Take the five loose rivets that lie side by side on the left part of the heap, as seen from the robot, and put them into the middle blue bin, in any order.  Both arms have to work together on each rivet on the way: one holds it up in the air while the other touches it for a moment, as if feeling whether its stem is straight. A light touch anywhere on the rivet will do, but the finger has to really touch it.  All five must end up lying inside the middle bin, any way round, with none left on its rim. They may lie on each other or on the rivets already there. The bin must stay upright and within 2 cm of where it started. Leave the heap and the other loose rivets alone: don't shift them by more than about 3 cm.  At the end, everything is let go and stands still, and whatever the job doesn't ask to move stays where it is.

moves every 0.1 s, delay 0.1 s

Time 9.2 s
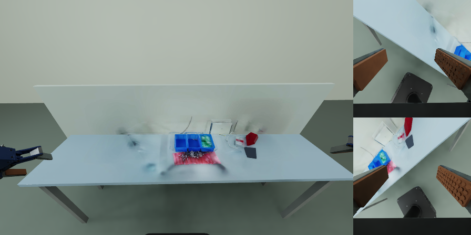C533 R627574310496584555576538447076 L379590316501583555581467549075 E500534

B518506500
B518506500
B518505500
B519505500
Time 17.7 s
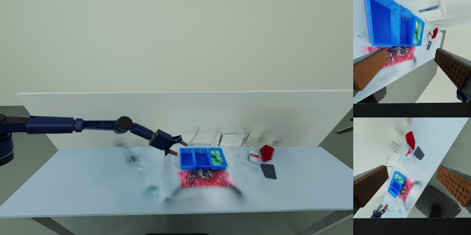C533 R631568317504586551541546421076 L509629364577563513562422509075 E500534

R499486516499517505500
R495487518499517505500
R492488520499517505500
R489490523499518505500
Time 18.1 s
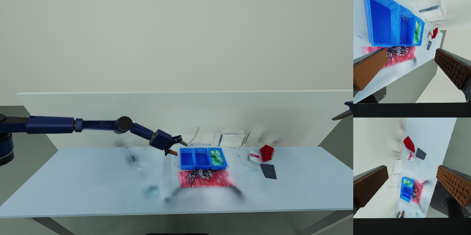C533 R629562324509587549513548413076 L509629364577563513562422509075 E500534

R486493525499518505500
R482496526499517505500
R478500528499517506500
R475505529499517506500
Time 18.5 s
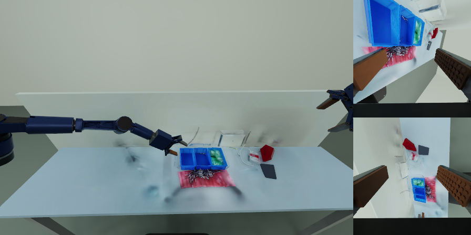C533 R622559336514588545483547413076 L509629364577563513562422509075 E500534

R472510530499517506500
R469515530499517506500
R466521528498517506500
R463526527497516506500
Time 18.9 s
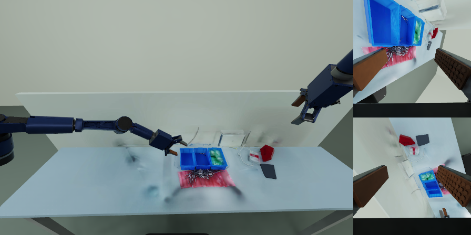C533 R609563349515590540454543422076 L509629364577563513562422509075 E500534

R462531525497516506500
R460536522497516507500
R459541519497516507500
R459545515497516506500
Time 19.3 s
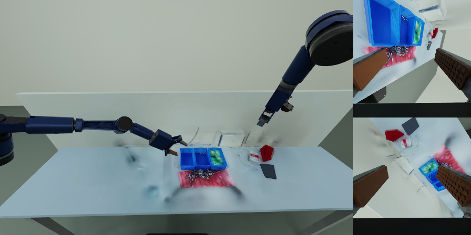C533 R589579361514594532428532438076 L509629364577563513562422509075 E500534

R457548510496515506500
R457551505495514506500
R459552502495514506500
R459553498494514506500
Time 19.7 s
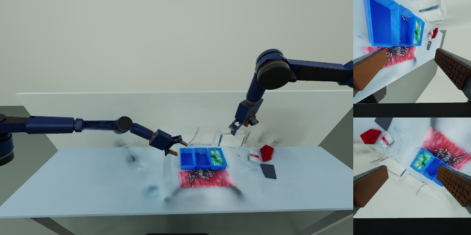C533 R573598364511596524414522454076 L509629364577563513562422509075 E500534

R460552493494514505500
R463550490495513504500
R465548487495512504500
R467545485494511504500
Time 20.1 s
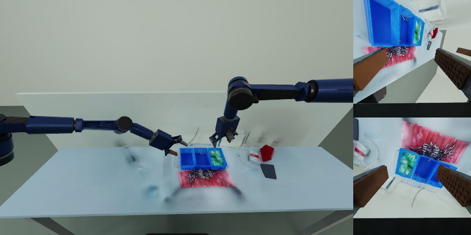C533 R556619361507599515404511473076 L509629364577563513562422509075 E500534

R469542483494510504500
R472538483495510504500
R476533483495509503500
R479529484496507502500
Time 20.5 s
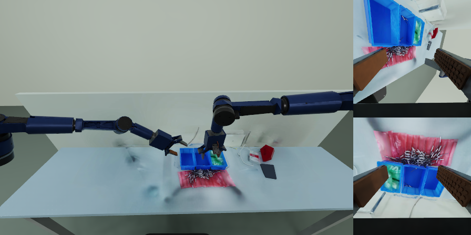C533 R543636355502600506401503489076 L509629364577563513562422509075 E500534

R482524486497506502500
R486519488497505501500
R491513491498503501500
R495507495
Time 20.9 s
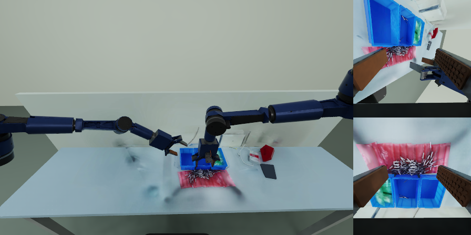C533 R536646349500600501400500497076 L509629364577563513562422509075 E500534

R499503498
hold
hold
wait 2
R500506501499502500480 L502502503499499499460
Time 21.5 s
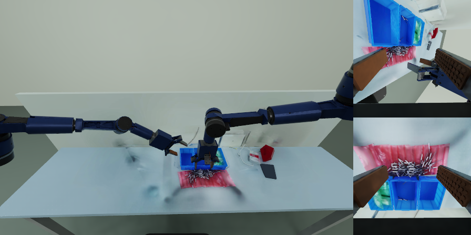C533 R535647349500600501400500498076 L509629364577563513562422509075 E500534

R500512501499504499480 L505504506499499499460
R499511500499503499487 L504504505500500500460
R499511499499502499500 L504503505500500500460
R500513500499503499500 L506504506500500500471
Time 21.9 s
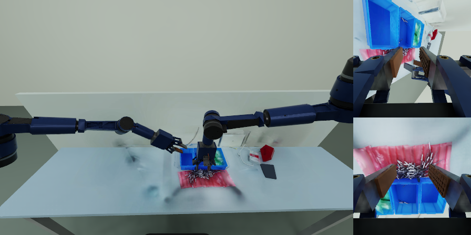C533 R535651349501600500400501502055 L510630366577562513561422511022 E500534

R500511500 L505503505500500500486
R500511500500503499500 L504503505
R500512500500504499500 L505504506
R500511499 L505503505
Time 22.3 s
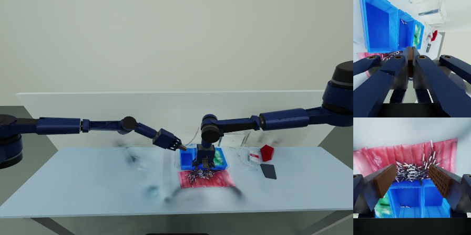C533 R535656349502600499400502507055 L512631369577562513561422511000 E500534

R500510500499502500500 L504503504
R500510500499503499500 L504503504
R500509500 L504503504
R499508499499501500500 L503502504
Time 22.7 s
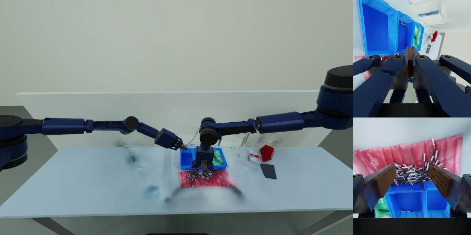C533 R535660349503600498401503511055 L514633371577562513561422511000 E500534

R500507499 L503502504
R500507500 L503502503
R500506500 L502502502
R500505499 L502502502
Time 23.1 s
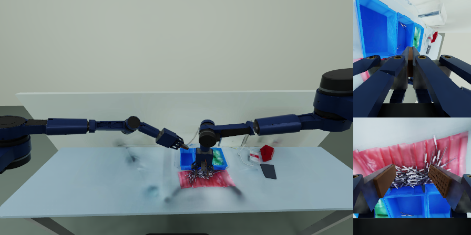C533 R535663349503600497401503512055 L515633373577562513561422511000 E500534

R500505500 L502502502
R500505500 L502501502
R500504500 L502501502
R500503499 L502501502
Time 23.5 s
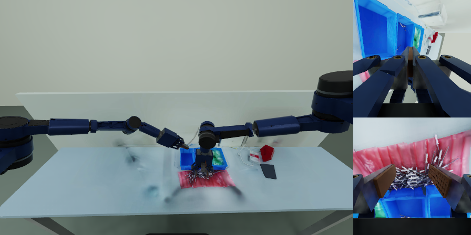C533 R535665349503600497401503512055 L516634374577562513561422511000 E500534

R500503500 L501501501
R500503500 L501501501
R500503500 L501501501
R500503500 L501501501
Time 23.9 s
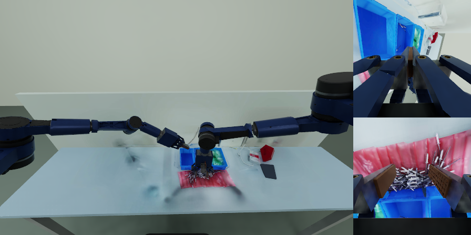C533 R535666349503600497401503512055 L516634374577562513561422511000 E500534

R500503499 L501501501
R500503499 L501501501
R500502500 L501501501
R500502500 L501501501
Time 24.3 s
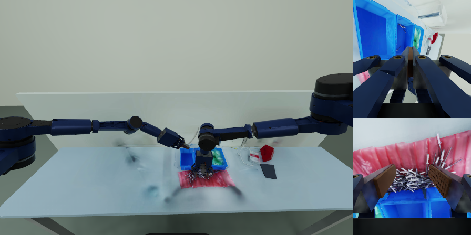C533 R535667349503600497401503512055 L517635375577562513561422511000 E500534

R499503500 L501501501
R500503500 L501501502
R500503500 L501501501
R500502500 L501501501
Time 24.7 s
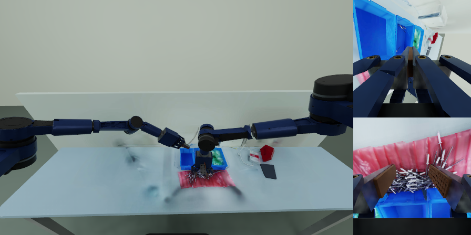C533 R535668349503600497401503512055 L517635376577562513561422511000 E500534

R500502499
hold
hold
hold
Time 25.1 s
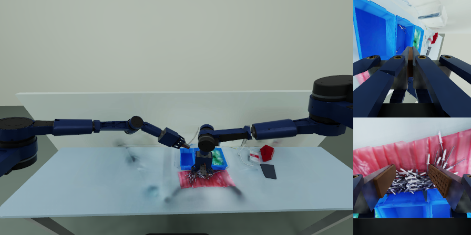C533 R535669349503600497401503512055 L517635376577562513561422511000 E500534

hold
R500503501 L500500500500500500506
R500505501501498500500
R501505500
R501504500
R501503500500500500495
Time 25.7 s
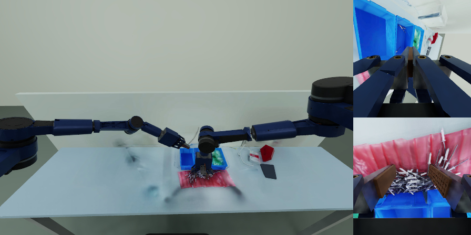C533 R535670349503600498401503510055 L517635376577562513561422511000 E500534

R501502500500500501495
R499501500500500501492
R498500500500500500492
R499500500500500500492
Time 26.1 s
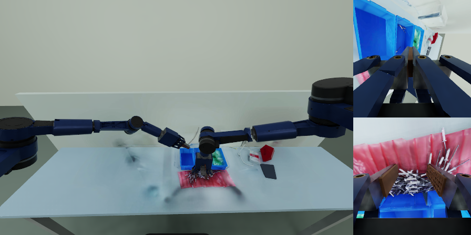C533 R535671349502600498401502510048 L517635376577562513561422511000 E500534

R500500500500500500492
R500500500500500500495
R500501500500500500495
R500500500500500500506
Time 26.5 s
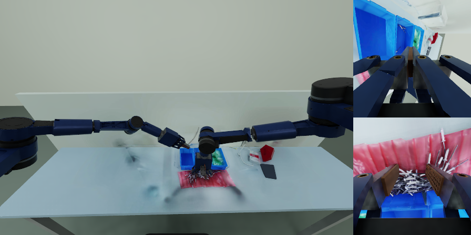C533 R535671349502600499401502510046 L517635376577562513561422511000 E500534

R500498500
R501497500
R500492500 L503504500
R500488501 L506508501
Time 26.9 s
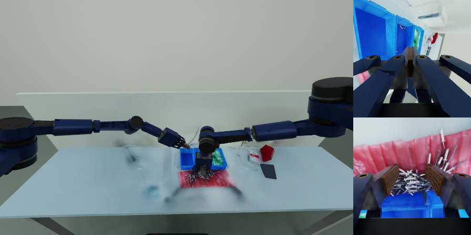C533 R535670349502600498401502510046 L517635376577562513561422511000 E500534

R500488503500492500500 L507509501
R501489504500484500500 L506509500
R501490507500482500500 L506508498
R501490509500482501500 L506508497
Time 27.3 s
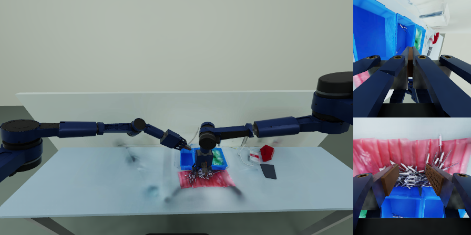C533 R535665350502600498400502494046 L520639376577562513561422511000 E500534

R501491509500482501500 L506508497
R502492510500482500500 L506508497
R502492510500482500500 L506508496
R501492510500482501500 L506507496
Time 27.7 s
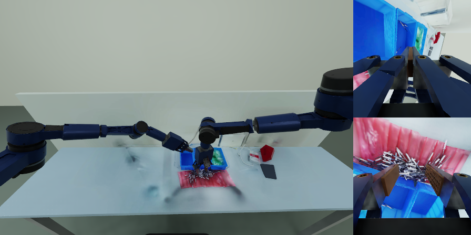C533 R536661354502600499406502465046 L523642375577562513561422511000 E500534

R501493509500483501500 L506507497
R502493509500484500500 L506507497
R501493509500484500500 L506507496
R501494508500484501500 L505507496
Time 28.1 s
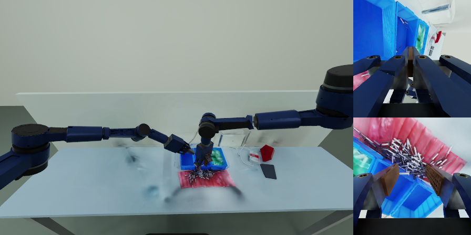C533 R536658358502600499419501441046 L525645373577562513561422511000 E500534

R501494508500483501500 L505507496
R502493509501484500500 L505507496
R501493508501484500500 L505506496
R501494508500484501500 L505506497
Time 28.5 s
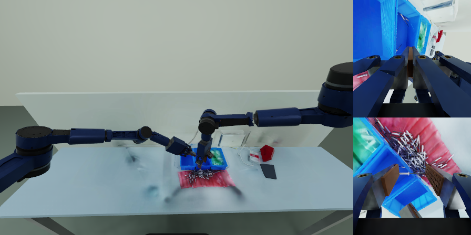C533 R537655361501600500438501422046 L527648372577562513561422511000 E500534

R501496505500491501500 L503504498
R501497505500492500500 L503503498
R501496506500488500500 L503504498
R501496505500490500500 L503504498
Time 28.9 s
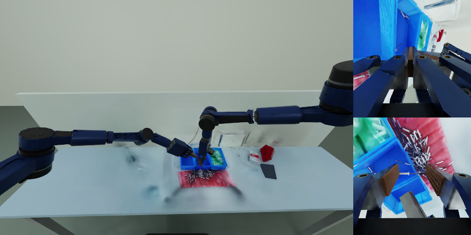C533 R537653364501600500453500412046 L529650371577562513561422511000 E500534

R501496505500491500500 L503503498
R500496505500491500500 L503503498
R501496505500492500500 L502503498
R501497504500493501500 L502502498
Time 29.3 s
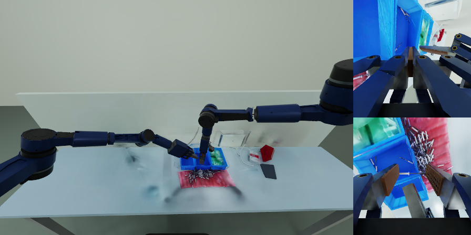C533 R538651366501600500467500406046 L530651370577562513561422511000 E500534

R500498503500493501500 L502502499
R501498503500494500500 L502502500
R501498503500495500500 L502502501
R500498503500494500500 L502501500
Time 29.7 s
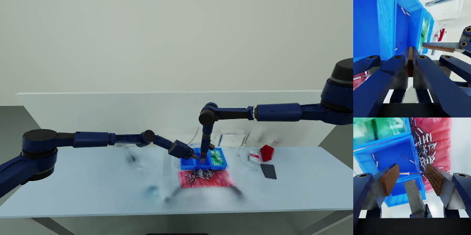C533 R538650367500600500476500403046 L531652370577562513561422511000 E500534

R500498503500495500500 L502501500
R500498502500496500500
R500499501500497500500 L501501500
R500499502500497500500
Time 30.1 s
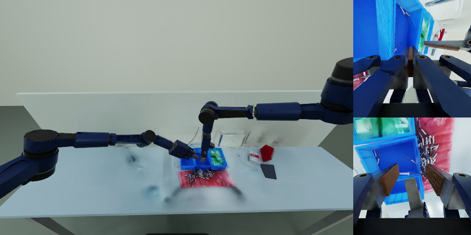C533 R538649368500600500483500401046 L531652370577562513561422511000 E500534

R500499502500496500500 L501501500
R500499502500497500500 L501501500
R501499502500497500500 L501501500
R500498502500496500500 L501502500
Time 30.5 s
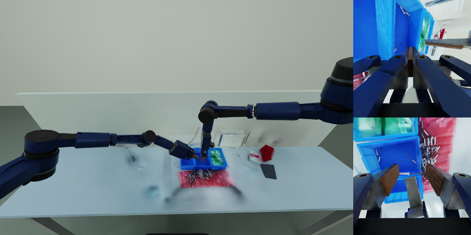C533 R538649369500600500489500401046 L532652370577562513561422511000 E500534

R500498502500496500500
R500499502500496501500 L501501500
R500499502500496500500
R501499502500497500500 L501501500
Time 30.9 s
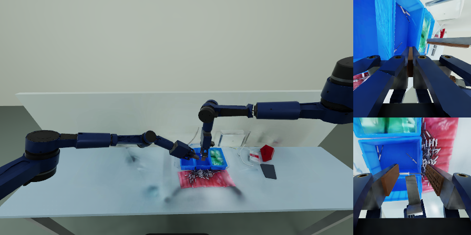C533 R538648370500600500495500400046 L532653370577562513561422511000 E500534

hold
hold
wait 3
L503499500
L505499499
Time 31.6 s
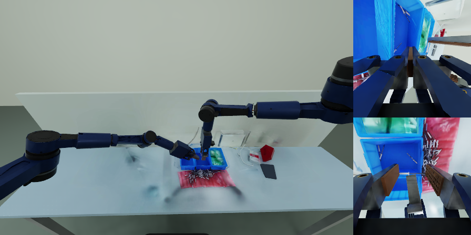C533 R538648370500600500497500400046 L533653371577562513561422511000 E500534

L504498499
L504498499
L504499499
L503499500
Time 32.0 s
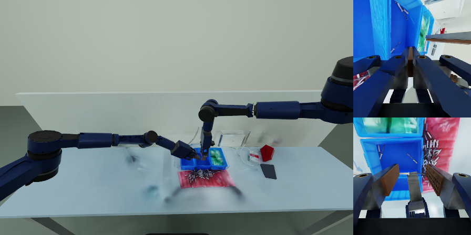C533 R538648370500600500497500400046 L534653370577562513561422511000 E500534

L504496501
L505494501
L505494501
L504495501
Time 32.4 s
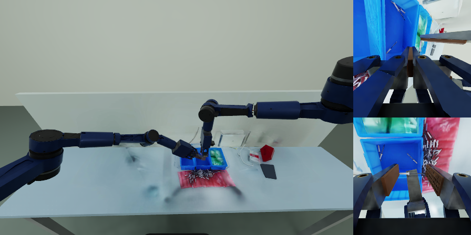C533 R538648370500600500497500400046 L536651370577562513562422511000 E500534

L502498500
hold
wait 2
L495500499
L490500498
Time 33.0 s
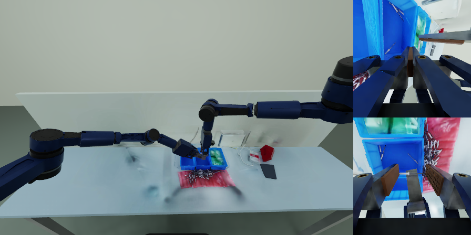C533 R539648370500600500497500400046 L536650371577563513562422510000 E500534

L489497499
L490494501
R500504503 L491493502
R501508506501499500500 L491493502
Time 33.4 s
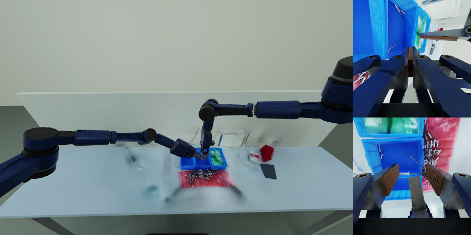C533 R538648371500600500497500400046 L533648370577562513561422511000 E500534

R501510506 L491494501
R501511506 L491494501
R500511506 L490493501
R500510505 L491493501500501501500
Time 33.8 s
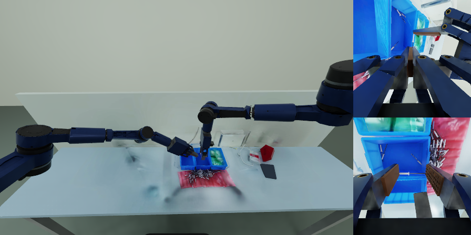C533 R539652373500600501498501400046 L529645370577562513561422511000 E500534

R501510505 L495496501
R501511506 L499499501
R500511506
R500511505
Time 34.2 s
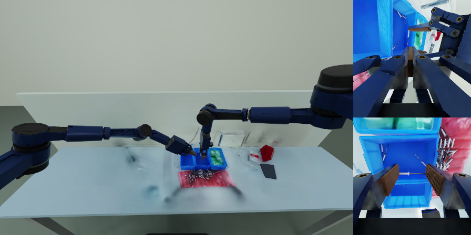C533 R539656376500600501498501400046 L527644370577563512562422510000 E500534

R500511503
R501512503
R501512502
R500512501
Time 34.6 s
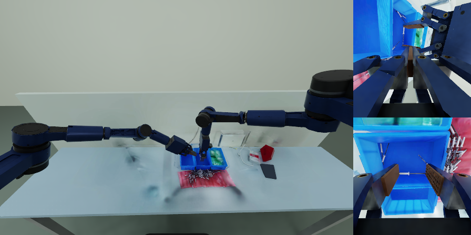C533 R539661378500600501498501400046 L527644370577563512562422510000 E500534

R500512501
R500512500
R500512499
R500512499
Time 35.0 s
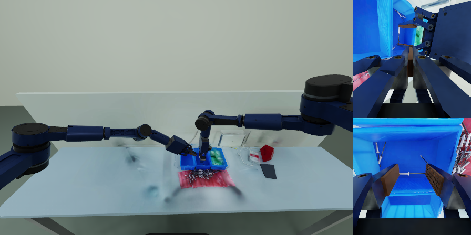C533 R539666378500600501498501400046 L527644370577563512562422510000 E500534

R500512500
R500513500
R500510499
R500507499
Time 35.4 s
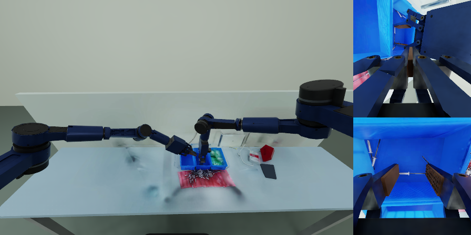C533 R539671378500600501498501400046 L527644370577563512562422510000 E500534

R500503500500500500514
R500501500499500500511
R500500500500500500507
hold
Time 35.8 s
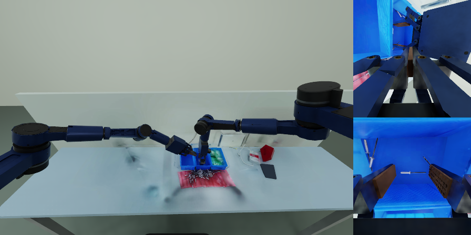C533 R539673378500600500498500400056 L527644370577563512562422510000 E500534

hold
hold
R500496500 L496497502
R500490500 L493494504
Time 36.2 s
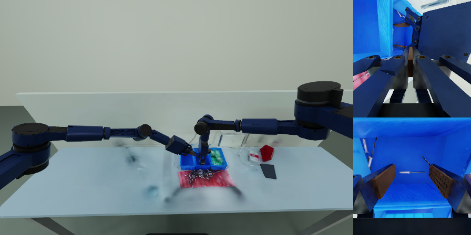C533 R539672378500600501498501400057 L527644370577563512562422510000 E500534

R500488500 L492493505
R500488501 L492493505
R500489501 L491493505
R500489500 L491493505
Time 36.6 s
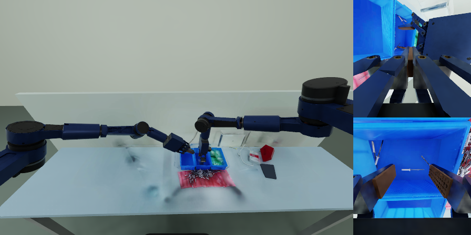C533 R539668378500600501498501400057 L523641372577563512562422511000 E500534

R500488500 L492493505
R500488501 L492494505
R500489501 L491493505
R500488500 L491493505
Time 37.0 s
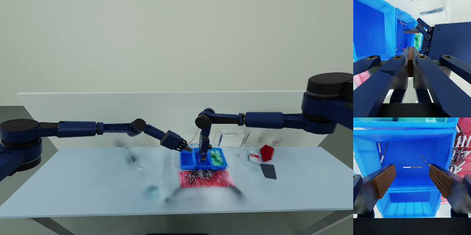C533 R539663378500600501498501400057 L520638374577563512562422511000 E500534

R500493500 L496496503
hold
hold
hold
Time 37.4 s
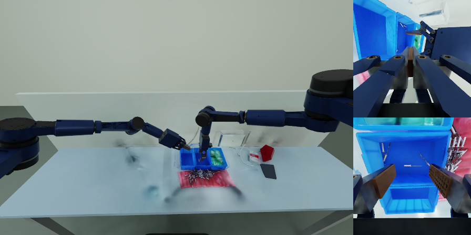C533 R539660378500600501498501400057 L518637375577563512562422511000 E500534

R499500495500506500500
R497501490500512499500
R497501489500512499500
R497500489500512500500
R497500489500513500500
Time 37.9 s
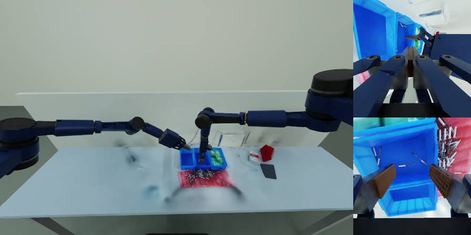C533 R538660374500600501481501402057 L518637375577563512562422511000 E500534

R497500490500513500500
R497501490500513499500
R497501489500513499500
R497500489500512500500
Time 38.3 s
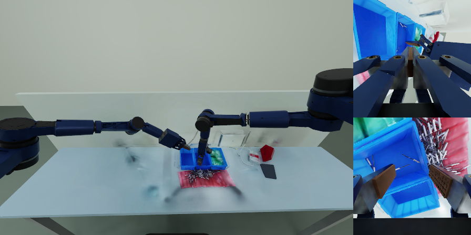C533 R537661370501600500460501408057 L518637375577563512562422511000 E500534

R497500489500512500500
R497501489500513500500
R497501489500513500500
R497500489500513499500
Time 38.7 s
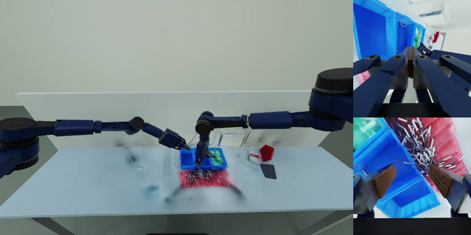C533 R535661364501600500443501418057 L518637375577563512562422511000 E500534

R497500489500513499500
R497500490501512500500
R497500489501512500500
R497501489500513499500
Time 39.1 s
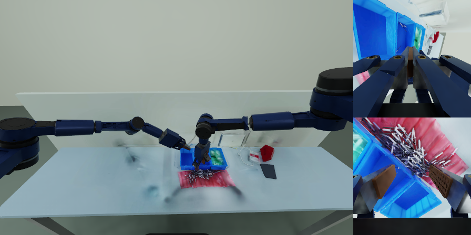C533 R534661360502600500427502432057 L518637375577563512562422511000 E500534

R497501490500513499500
R498500494500506500500
R499501494500507500500
R498502492500513500500
